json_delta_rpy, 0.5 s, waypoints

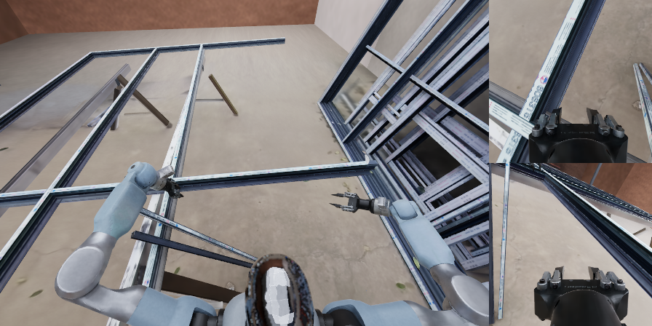R 536 -378 779, 50 76 -42, 85 -34 39, 47. L 558 404 829, 38 -19 -90, -85 -46 -26, 47. Camera -65 56 1669, 70 2 -71, 0 -100 -2

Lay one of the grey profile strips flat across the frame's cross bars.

{"right": {"position": {"x": -13.9, "y": 195.1, "z": -61.4}, "rotation": {"roll": 8.6, "pitch": -3.1, "yaw": 12.3}}, "left": {"position": {"x": -39.2, "y": -115.0, "z": -114.3}, "rotation": {"roll": 15.8, "pitch": 15.2, "yaw": -9.1}}}
